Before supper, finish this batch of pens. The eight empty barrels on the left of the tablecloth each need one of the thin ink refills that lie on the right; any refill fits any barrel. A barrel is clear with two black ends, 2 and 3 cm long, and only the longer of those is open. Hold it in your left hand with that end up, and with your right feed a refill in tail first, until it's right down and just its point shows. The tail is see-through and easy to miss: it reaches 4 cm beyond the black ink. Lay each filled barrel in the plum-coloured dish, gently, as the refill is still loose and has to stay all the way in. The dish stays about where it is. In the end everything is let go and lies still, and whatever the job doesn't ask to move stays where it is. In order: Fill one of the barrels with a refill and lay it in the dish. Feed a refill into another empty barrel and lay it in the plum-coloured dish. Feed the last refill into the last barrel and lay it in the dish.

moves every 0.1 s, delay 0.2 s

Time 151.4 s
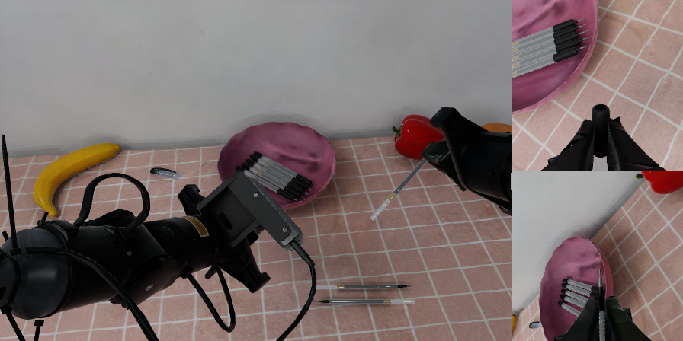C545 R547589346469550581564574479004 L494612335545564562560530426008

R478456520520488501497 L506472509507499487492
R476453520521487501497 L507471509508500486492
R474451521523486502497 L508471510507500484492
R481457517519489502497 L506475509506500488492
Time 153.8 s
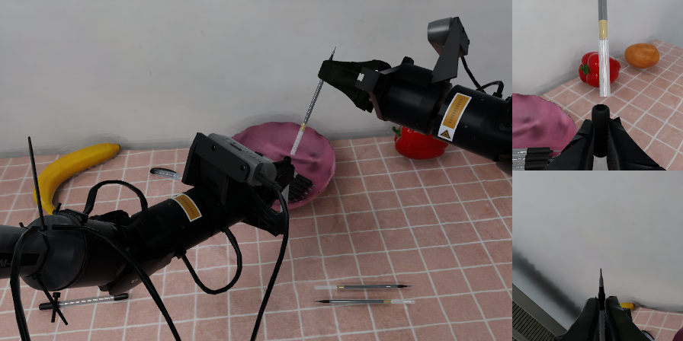C545 R518570360423500564549564559004 L505596345575520563566491425008

R499482499506499502497 L500493500
R499482499506498502497 L500493500
R499483499506498502497 L500494500
R499485500505499502497 L501496500
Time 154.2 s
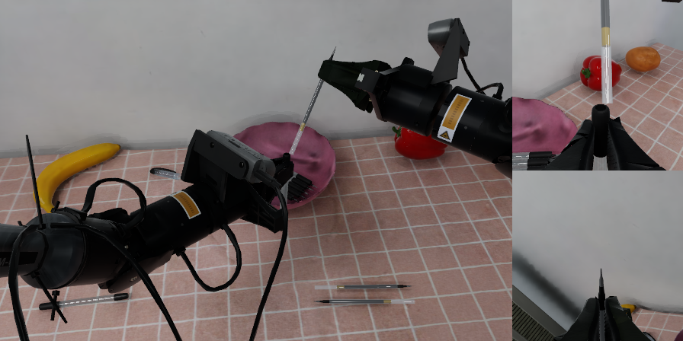C545 R518570360423499564549564559004 L505596345575519564566492425008

R499488500504499501497 L501498500
R500491500503500500497
R501494500 L500502499
R500496500 L501503499
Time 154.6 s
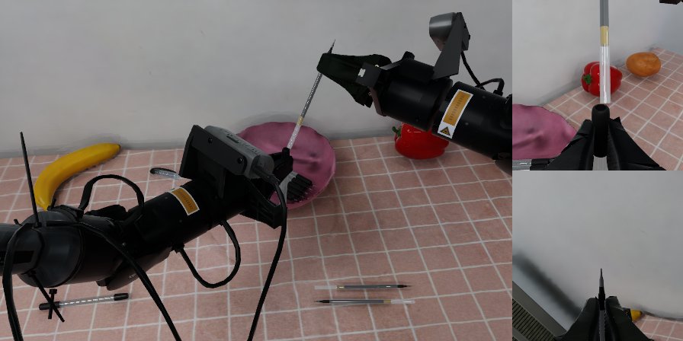C545 R518567360423496563547563562004 L505594346575517564566492425008

R500496500 L500503499
R501497500 L500503499
R501498500 L499503500
L499503499
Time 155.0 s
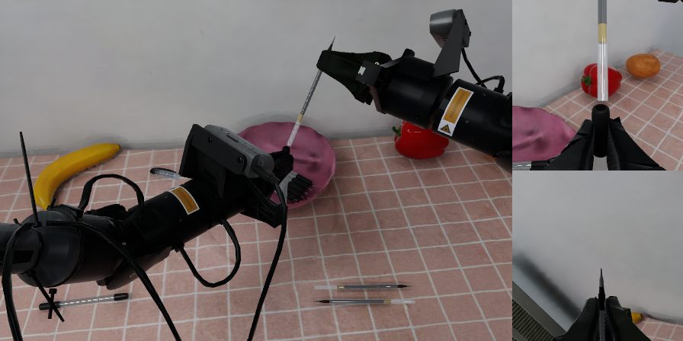C545 R518566359423496563548562562004 L505594346575517564566492425008

L500503499
L500503499
L499502500
L500502500
L500502500
L499502500
L499502500
L500502500
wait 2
R498502499
R496504498
R496504498
R497507498
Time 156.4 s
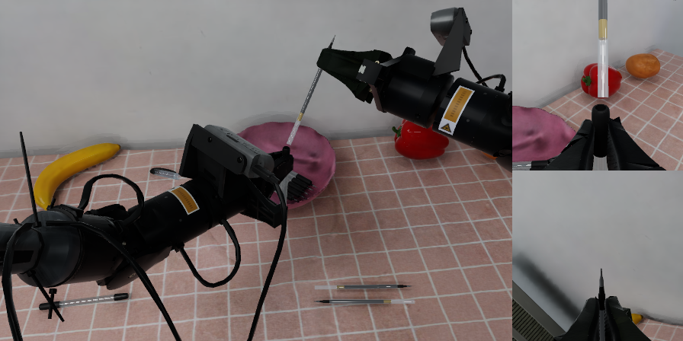C545 R517566359423495563548561563004 L505594346575517564566492425008

R499510498
R501510499
R502509500
R502508501
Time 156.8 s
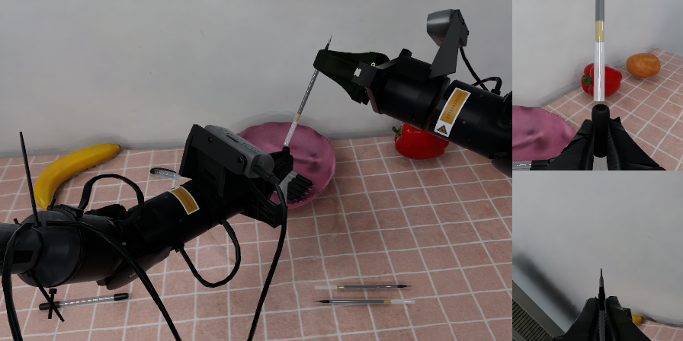C545 R517566359423495563548560563004 L505594346575517564566492425008

R503509502
R502509502
R502509502
R502508502
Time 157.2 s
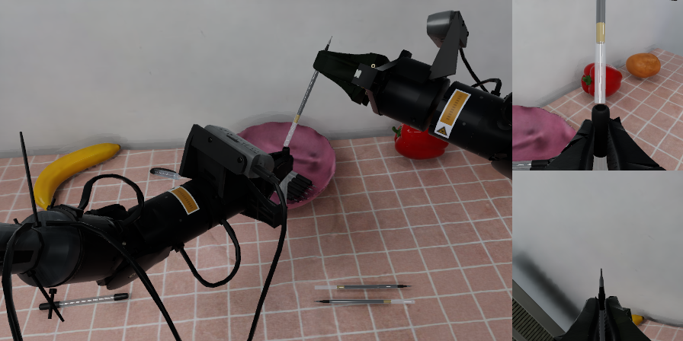C545 R517566359423495563548561564004 L505594346575517564566492425008

R502507502
R502507501
R501506501
R501505500
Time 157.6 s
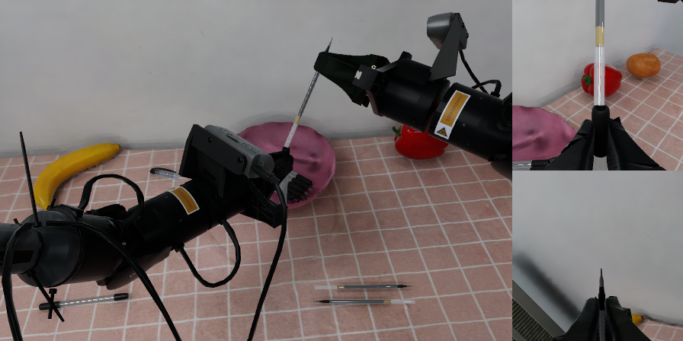C545 R517567359423495563547561563004 L504594346575518564566492425008

R501504500
R501504500
R501503500
R500503500
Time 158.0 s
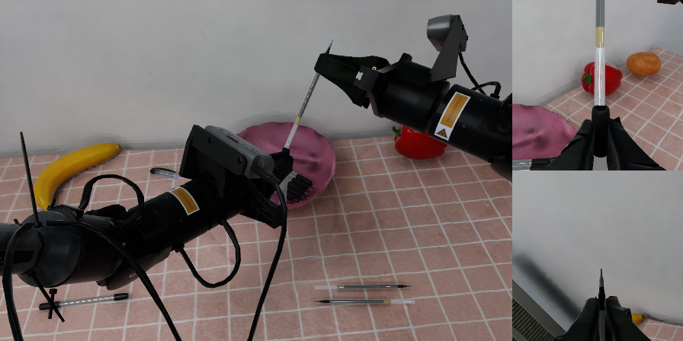C545 R517568359423495563547562563004 L504594346575518564566492425008

R500502500
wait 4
R495498496504499495507 L500499500500500499507
R490495492509498491500
R486493488513498486500
R484490486516498483500 L500498500
R483491486516499482500 L500498500
R482493486516499482500 L500498500
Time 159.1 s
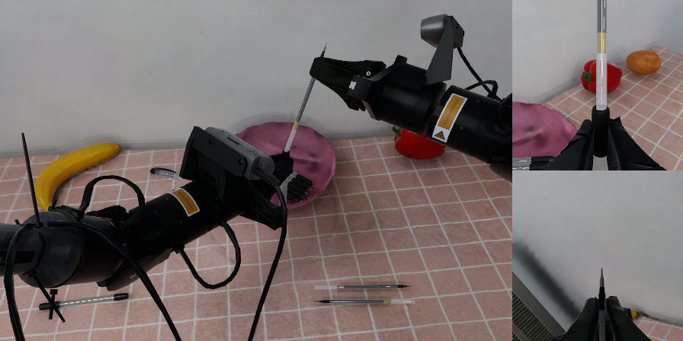C545 R514567357421497561552550570004 L504595346575518564566492425009

R482499486516499483500 L500498500
R483504486515499483500 L500497500
R487516488510499488500 L500497500
R491524490506500493500
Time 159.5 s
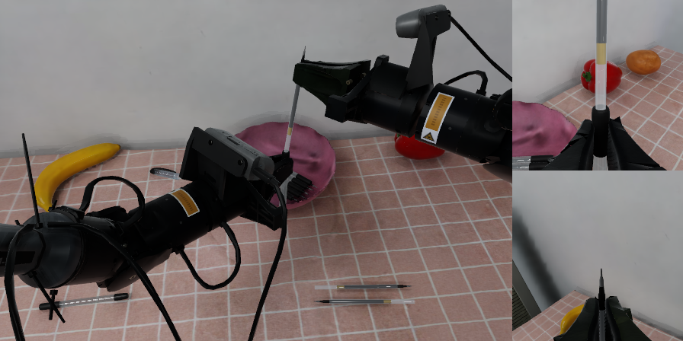C545 R508568351419503558557523579004 L505595346575518564566492425009

R494526492503501498500
R496524494
R496517496
R497511497
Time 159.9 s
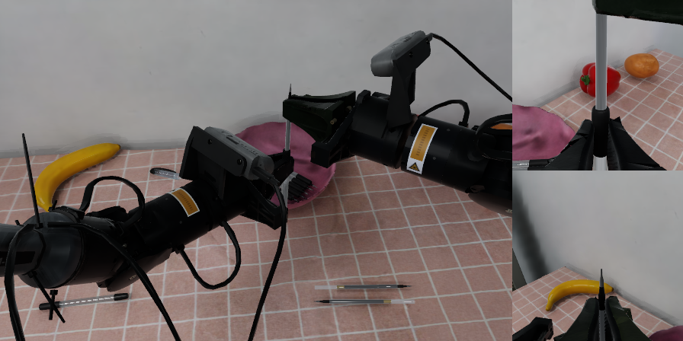C545 R507577348419507558558517579004 L505594345575517564565492425009

R497508498
R497506498
R497505498
R497503498
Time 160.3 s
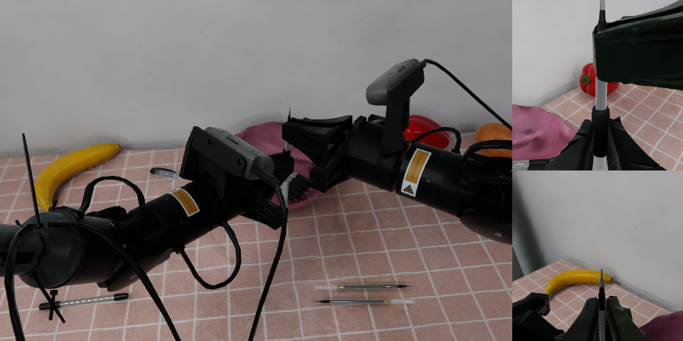C545 R506582347419507558558517580004 L505594345575517564565492425009

R497502498
R497502498
R497503498
R498501499
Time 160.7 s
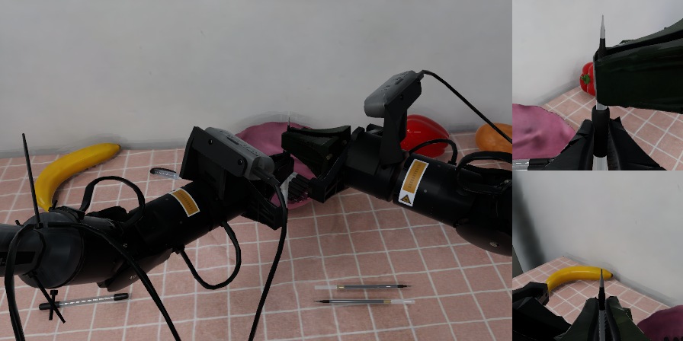C545 R506585347419506558558517580004 L505594345575518564566492425009

R498498499
R498496499
R498495500
R498495500
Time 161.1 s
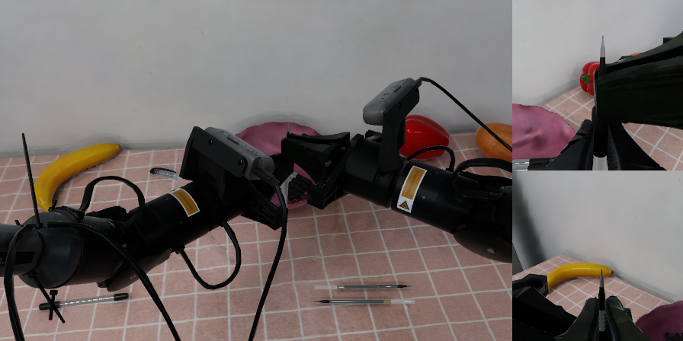C545 R506586347419506558558517580004 L505594345575517564566492425009

R498495500
R498495500
R499496500
R499496500
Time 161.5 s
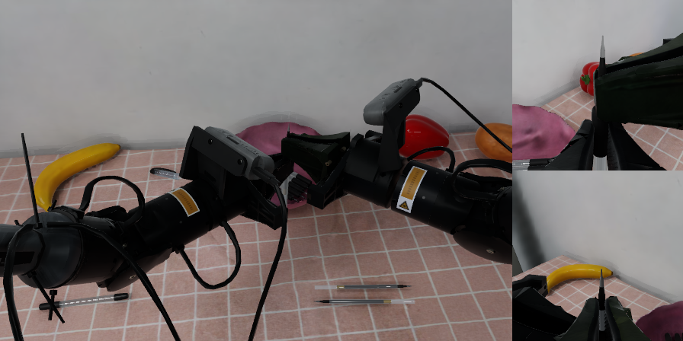C545 R506586347419506558559518579004 L505594345575517564566492425009

R499497500
R499497500
R499497500
R500497500
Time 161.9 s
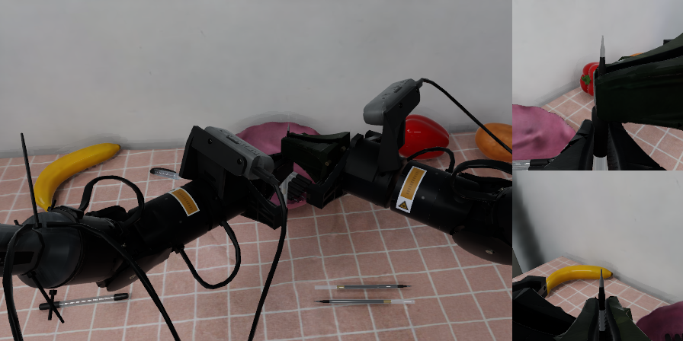C545 R506586347419506559559518579004 L505594345575517564566492425009

R500497500
R500498500
hold
hold
R500499500500500500514
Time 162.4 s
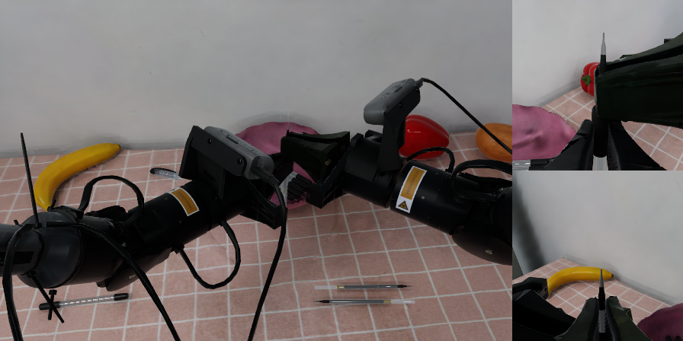C545 R506586347419505559559518579004 L505594346575517564566492425009

R500499500500500500514
R500500500500500500508
hold
hold
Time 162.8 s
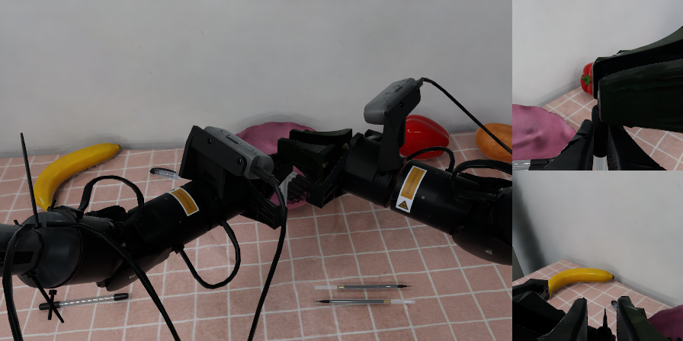C545 R506586347419504559558518579017 L505594346575517564566492425009

hold
R505500497
R510500494
R517501490496503499500
R524503489491506499500
R526507489485509499500
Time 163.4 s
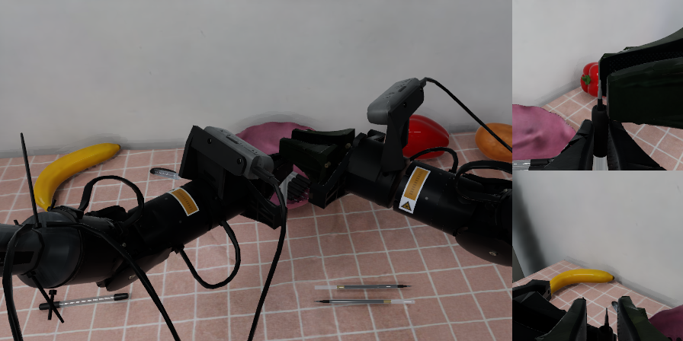C545 R508585345420504559559519579017 L505594346575517564566492425009

R526512492480512499500
R525516493477514499500
R524518493476515500500
R523519492476515501500 L500502501503499506500
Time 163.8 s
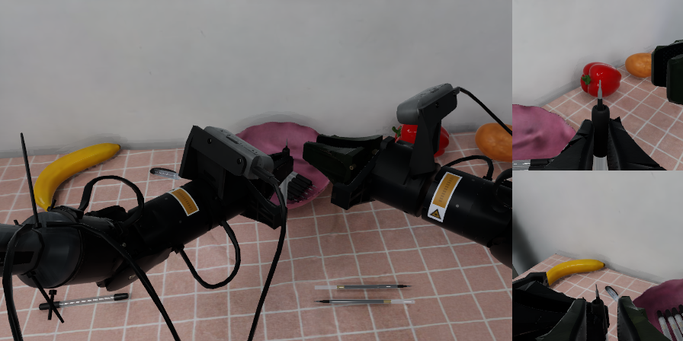C545 R515585342427514566567532567017 L505594346575517564566492425009

R521520491476514501500 L500503502505498512500
R520522491477514502500 L500504503508498518500
R520523491477514502500 L501501504510498521500
R519524490477515502500 L502499506511499523500
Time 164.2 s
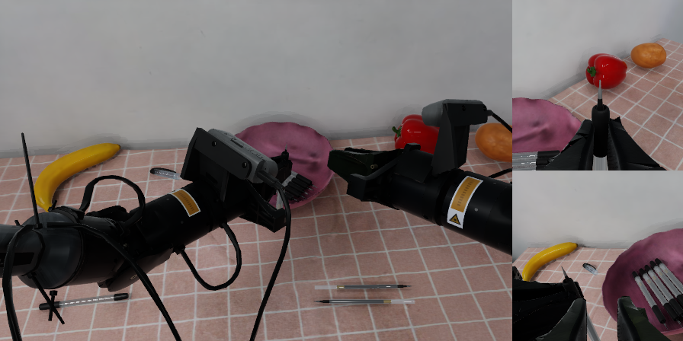C545 R522588340437529572575548546017 L504597346572524565567500426009

R519524490477515502500 L502498507510500524500
R519525490477515502500 L503499508509500524500
R518525489478515502500 L503501508508501524500
R517525490478516502500 L503502508508502524500
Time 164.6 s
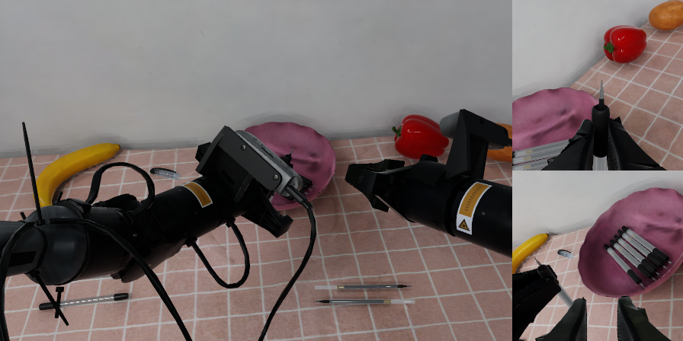C545 R528595337449546573578560517017 L504599348562537569563529427009

R516523490478516502500 L503502509507503524500
R515522491479516502500 L504504510505504524500
R514520492480516503500 L504507511504504525500
R513520492480516502500 L505512511502505525500
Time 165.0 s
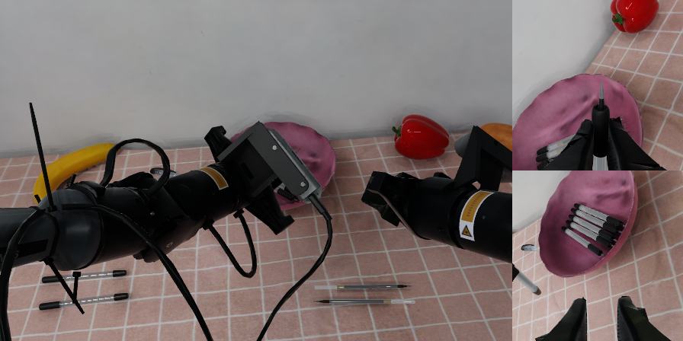C545 R532601334459559569577563492017 L504599351554546570551547429009

R513521491480517502500 L505514511501506526500
R512522491480517501500 L505515512499507525500
R513524491479517500500 L505515512498509525500
R512524492480516499500 L506516512497511524500
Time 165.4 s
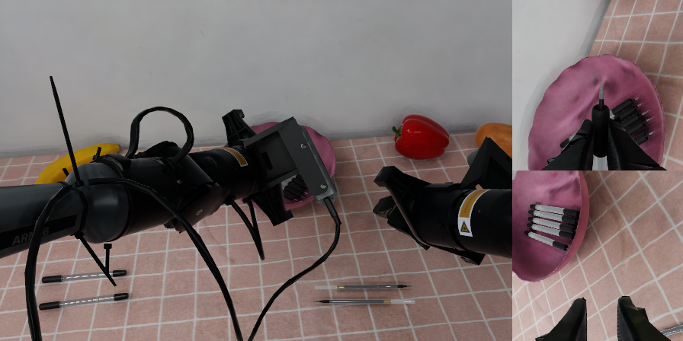C545 R536605332468571563569563464017 L504602356543559568533560427009

R511524492480517499500 L506517511496512523500
R510524491479518499500 L506517511494512522500
R510523491479518499500 L506517512494514522500
R510522490480518499500 L506518512493515521500
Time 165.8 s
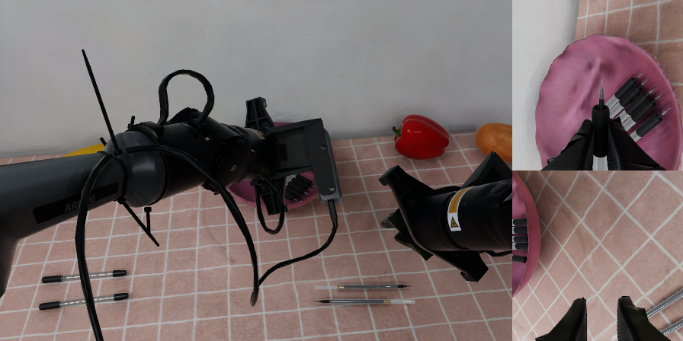C545 R539611331478582552559554440017 L505606360534571561507563423009

R510522490480518499500 L505518512493517519500
R509521490480519498500 L504519511492518517500
R508520491480519498500 L503519512492519516500
R508519491480520498500 L502520512492520514500
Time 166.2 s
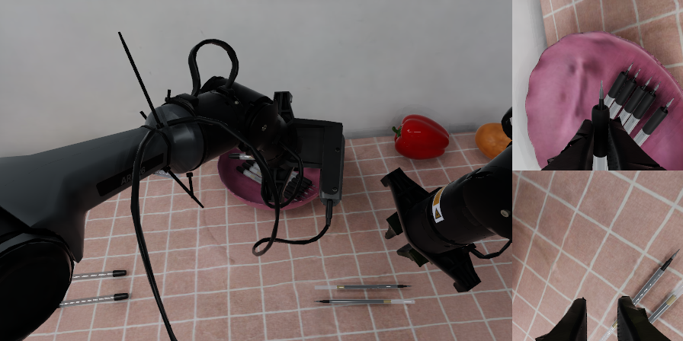C545 R540616329486591539544541420017 L508611365527582550480556420009

R509518491480520497500 L503521512492522513500
R509517491481519497500 L503523511493522511500
R508515491483517497500 L503523510494521508500
R508513491485514497500 L502520507495517506500
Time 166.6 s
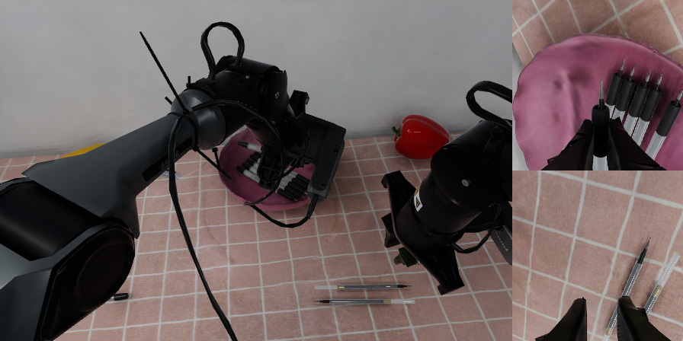C545 R540620328493597524525525406017 L509617371525589538454545423009

R507511492487512497500 L501518504496512504500
R506509492488510497500 L501515501497508502500
R506508493490509497500 L501513501498506501500
R506508493490508497500 L501511501498505501500
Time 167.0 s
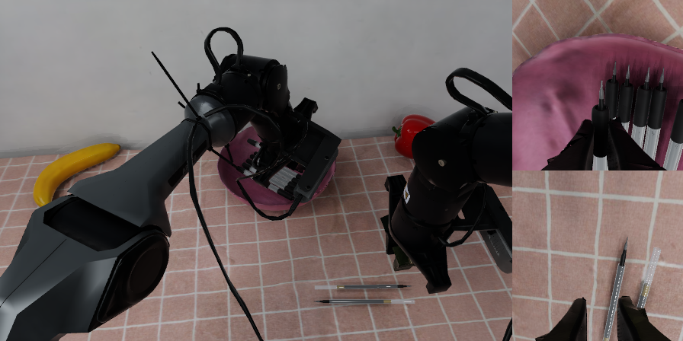C545 R540623327496599513513513402017 L510623373525592530441539429009

R506508493491508497500 L500510501498505501500
R506507493492506497500 L500509500498504501500
R505508493491506497500 L500508499499503501500
R504509493491506497500 L500507499
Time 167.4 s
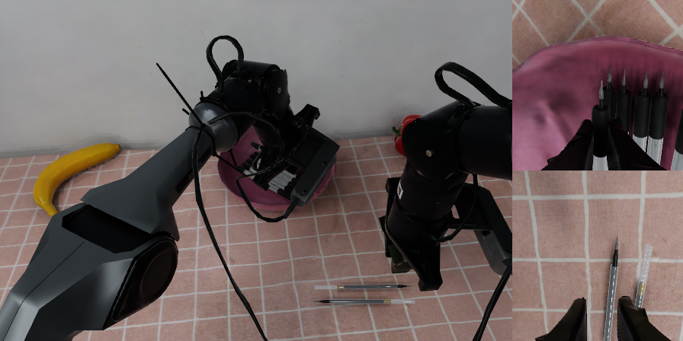C545 R540624327498600507505507400017 L510626374526592528438538431009

R505508493492505497500 L500506499
R506506493494503497500 L500505499
R506504494495501498500 L500505499
R506503494496501498500 L500504499
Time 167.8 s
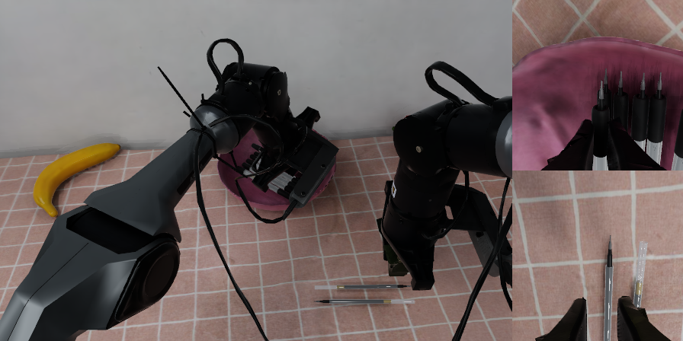C545 R539626327499600503501503400017 L510627374526593528437538432009

R506503494496501498500 L500504499
R507504494496501497500 L500504499
R506503495497500498500 L500503499
R503502497
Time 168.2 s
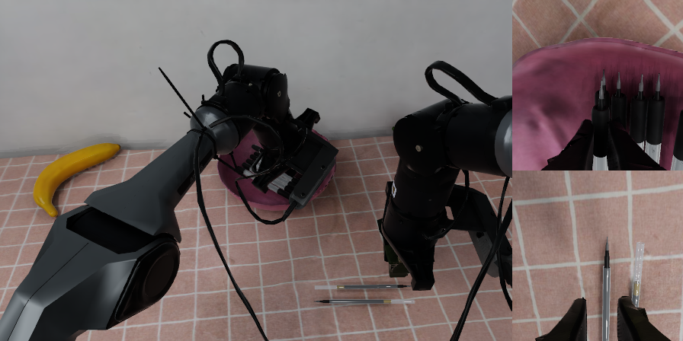C545 R540626326500600501500501400017 L510628374526593527437537432009

R502501499
hold
hold
hold
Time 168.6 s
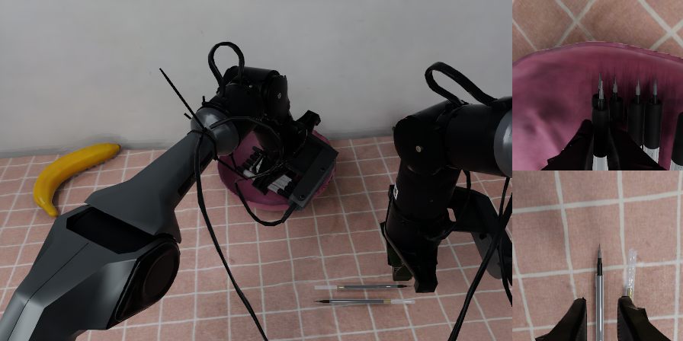C545 R541626326500600499500499400017 L510628373526593527437537432009

hold
L500499500500500500514
L500499500500500500511
L500499500500500499506
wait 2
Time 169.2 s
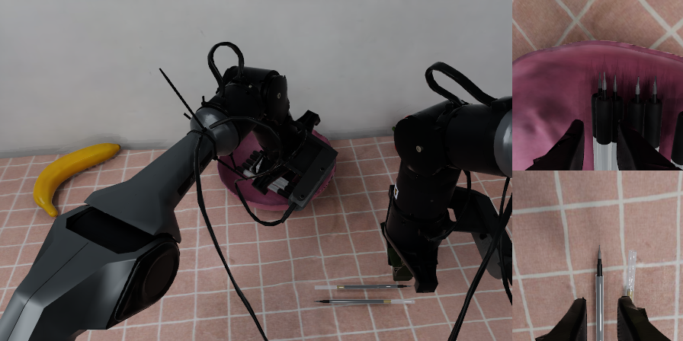C545 R541626326500600499500499400017 L510629373526593527437537432019

L501496501
L500489499
L499482498
L488475492499496500500
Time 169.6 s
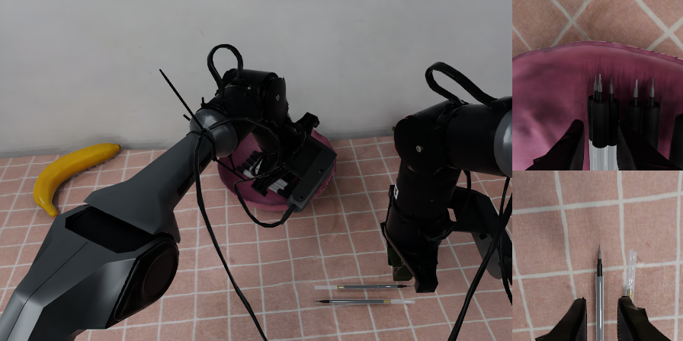C545 R541626326500600499500499400017 L510629373526593526437537432019

L477472485496492501500
L467479481494488502500
L462486481494487502500
L459493481493487503500
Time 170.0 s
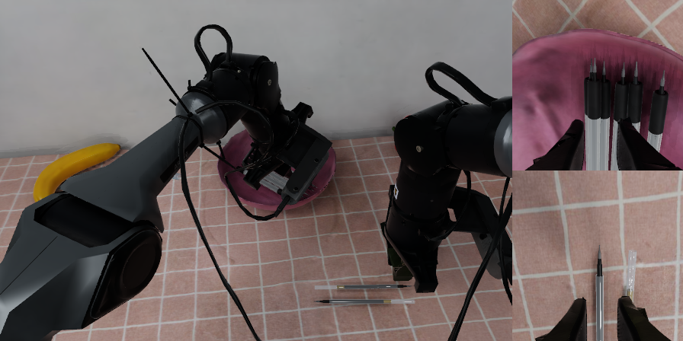C545 R541626326500600499500499400017 L503620368524594524442534426019

L469497487495490503500
L469499486496490503500
L467500483496489503500
L462500480495488503500
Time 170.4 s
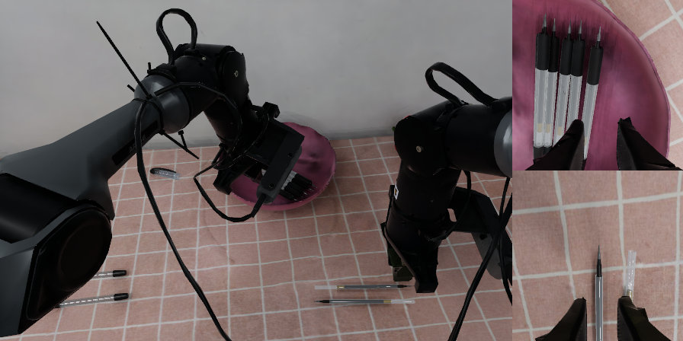C545 R541626325500600499500499400017 L493618363519596521449528419019

L470499487496491502500
L469500487496491502500
L466501484496490502500
L461503480495488503500
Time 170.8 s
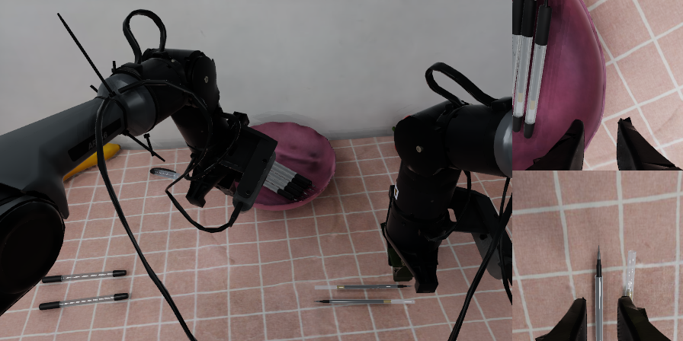C545 R541626325500600499500499400017 L483618358515597518457523412019

L470502485497490502500
L470502485497490502500
L467503483496489502500
L461504481496488503500
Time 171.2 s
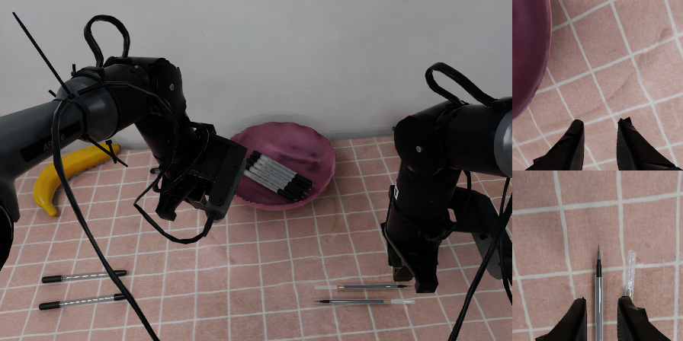C545 R541626325500600499500499400017 L472618351511598515467518407019

L469503486497491503500
L469504485497490502500
L467505483497488502500
L461506480496486502500
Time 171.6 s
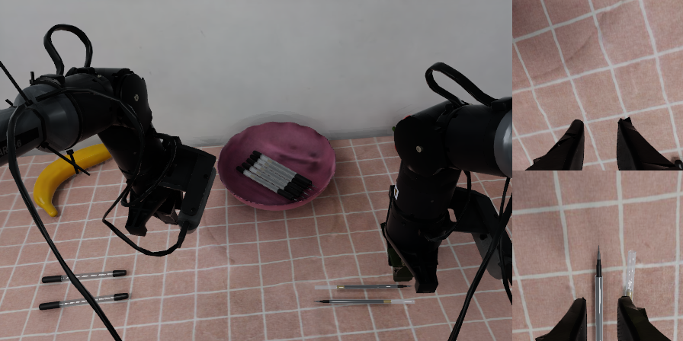C545 R541626325500600499500499400017 L462619346508599512478513403019

L470504485497489502500
L469505485497489502500
L467506483497488502500
L462507480496486502500
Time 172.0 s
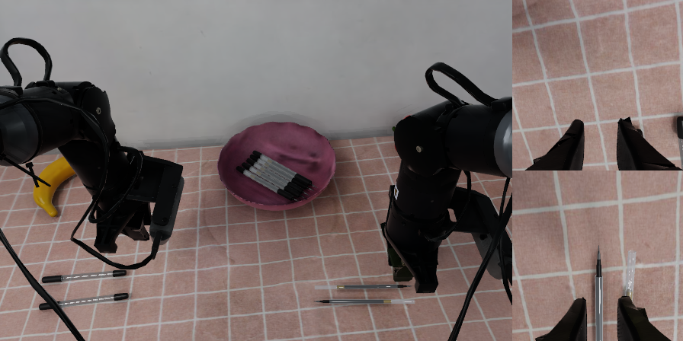C545 R541626325500600499500499400017 L451620340506599509491509401019

L470505484497489502500
L470506484497488502500
L467507483497487502500
L462509480496485502500
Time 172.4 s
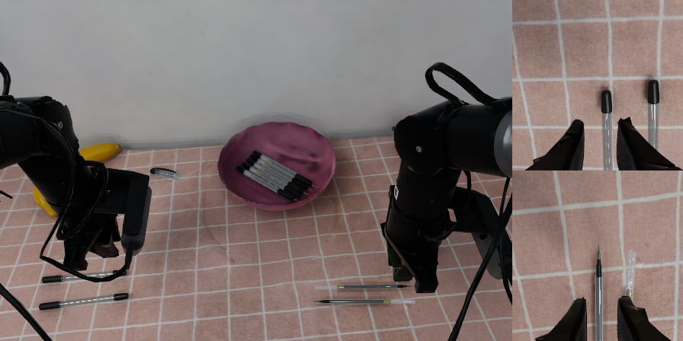C545 R541626325500600499500499400017 L441621334503600506504506400019

L472506485497489502500
L476506486497490502500
L477507487497490501500
L477508487497490501500
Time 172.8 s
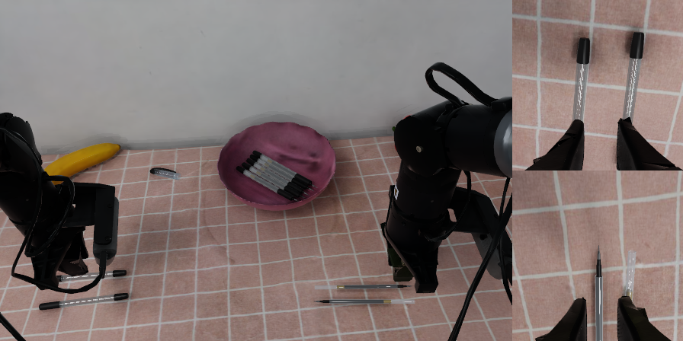C545 R541626325500600499500499400017 L431623329502600503518503402019

L478507488497491501500
L483505490498493501500
L486504491498494501500
L491503493499496501500
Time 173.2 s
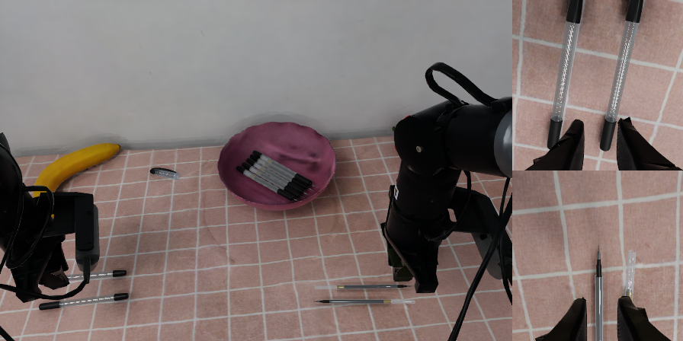C545 R541626325500600499500499400017 L424625325502600501528500404019

L492504494498497501500
L492505495498497501500
L492506494498497501500
L492507493497496501500
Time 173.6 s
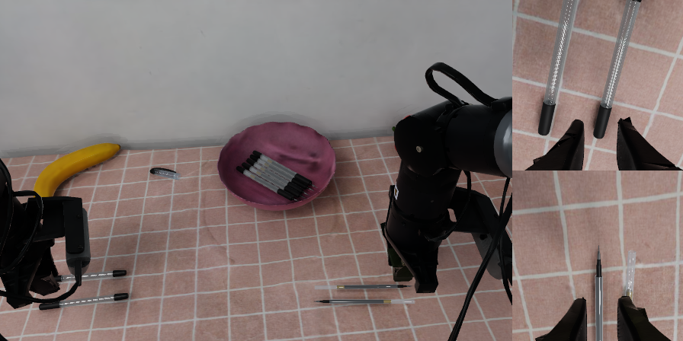C545 R541626325500600499500499400017 L422625324501600500532500405019

L491508493497496501500
L493507494497474501500
L496507495497452500500
L498506496497435500500
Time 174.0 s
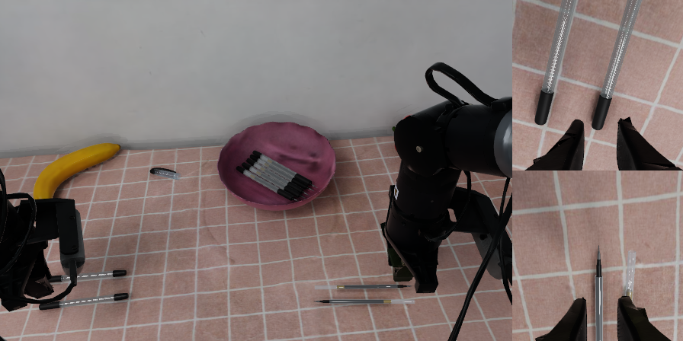C545 R541626325500600499500499400017 L420626323501600500540499408019

L498506496497430500500
L498506496497428500500
L499506496497428500500
L499506496498428500500
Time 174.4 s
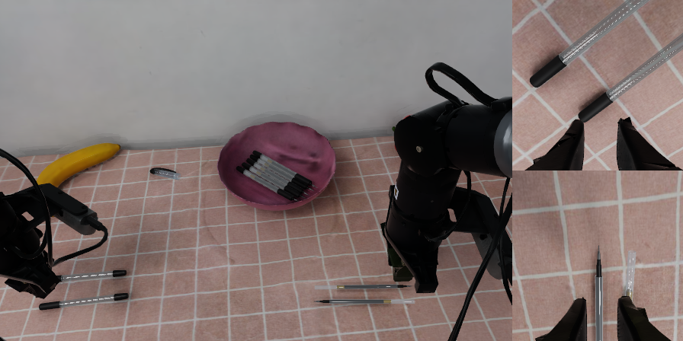C545 R541626325500600499500499400017 L420626323501600500592499461019

L499506496498428500500
L499506496498428500500
L499505497498428500500
L499505497498428500500
